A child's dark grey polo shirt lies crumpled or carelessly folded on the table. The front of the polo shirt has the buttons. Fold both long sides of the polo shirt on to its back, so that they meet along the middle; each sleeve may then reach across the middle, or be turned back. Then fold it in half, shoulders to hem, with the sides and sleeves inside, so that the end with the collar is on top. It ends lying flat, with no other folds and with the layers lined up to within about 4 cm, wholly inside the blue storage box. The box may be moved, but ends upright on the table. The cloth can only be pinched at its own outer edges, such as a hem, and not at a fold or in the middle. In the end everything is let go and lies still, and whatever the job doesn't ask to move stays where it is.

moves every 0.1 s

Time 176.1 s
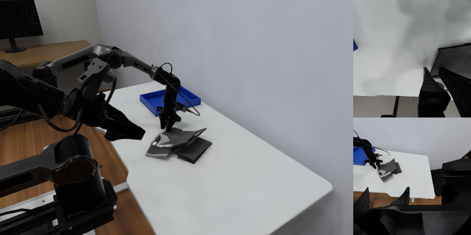C529 R480568359570561538555488418100 L492648477481597484567501426029

L500501502
hold
hold
hold
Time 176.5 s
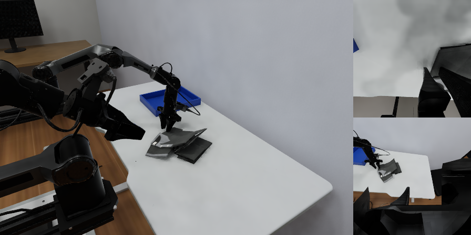C529 R480568359570561538555488418100 L492648477481597484567501426029

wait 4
L499503500
L499506500
L499506500
L499505500
L499505500
L499505500
L499505500
L499505500
L499504500
L499504500
L498504500
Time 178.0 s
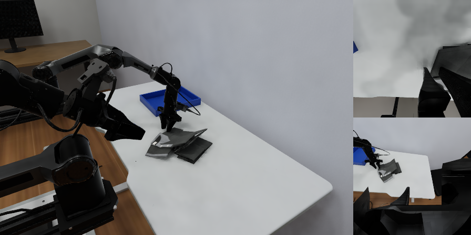C529 R480568359570561538555488418100 L492649477482597484568500426029

L498504500500500501471
L498504500500500501471
L497504500500500501486
L497503500501500501490
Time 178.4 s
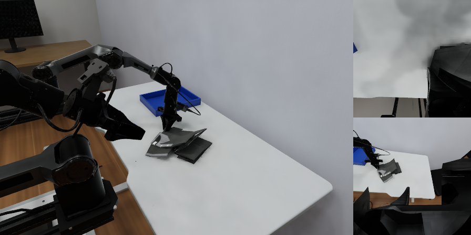C529 R480568359570561538555488418100 L493649477482597484568500426011

L497503500501500501490
L497504500500500501490
L497503500
L497503500
L497503500
L497503500
L497503500
L497503500
L497503500
L497503500
R501500499500501500500 L497494499504504500490
R501500498500502500500 L497485498508508498490
R503499497500504500500 L497473496513514497490
R503499496500505500500 L501462494516518495490
